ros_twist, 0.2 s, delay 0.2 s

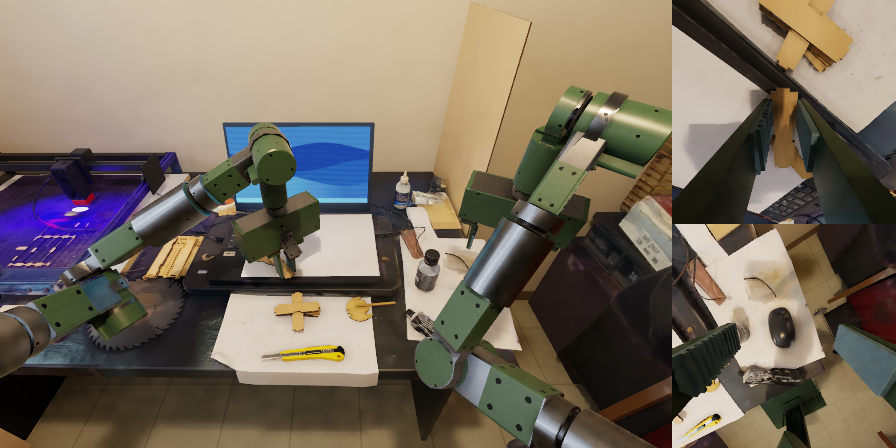R 545 -290 156, 23 -14 -96, -51 -86 0, 86. L 588 103 63, 0 0 -100, -61 79 0, 20. Base. Head 0 40. Camera 137 -1 559, 77 0 -64, -1 -100 0

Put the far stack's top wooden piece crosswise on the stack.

right_twist: {linear: {x: 0.000, y: 0.000, z: 0.000}, angular: {x: 0.00, y: 0.00, z: 0.00}}
right_gripper: {position: 0.086}
left_twist: {linear: {x: -0.082, y: -0.042, z: -0.007}, angular: {x: 0.00, y: -0.01, z: -0.94}}
left_gripper: {position: 0.014}
cmd_vel: {linear: {x: 0.000, y: 0.000}, angular: {z: 0.00}}
head: {pan: 0.00, tilt: 0.00}
